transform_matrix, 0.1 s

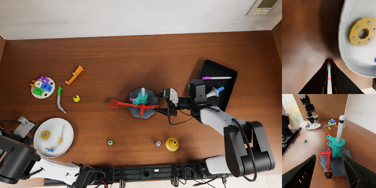R 289 -52 126, 16 94 -30, 98 -17 -2, 64. L 154 556 13, 1 -2 -100, -37 -93 1, 7. Camera 30 31 903, 37 -2 -93, -5 -100 0
right matrix: 0.070 0.985 0.160 0.289 0.297 -0.174 0.939 -0.052 0.952 -0.018 -0.304 0.126; gripper: 0.064
left matrix: 0.928 -0.372 0.009 0.154 -0.372 -0.928 -0.017 0.556 0.015 0.012 -1.000 0.013; gripper: 0.007

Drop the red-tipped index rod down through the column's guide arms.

right matrix: 0.071 0.984 0.161 0.289 0.297 -0.175 0.939 -0.052 0.952 -0.018 -0.305 0.125
left matrix: 0.931 -0.364 0.000 0.151 -0.363 -0.930 -0.048 0.546 0.017 0.044 -0.999 0.047; gripper: 0.000
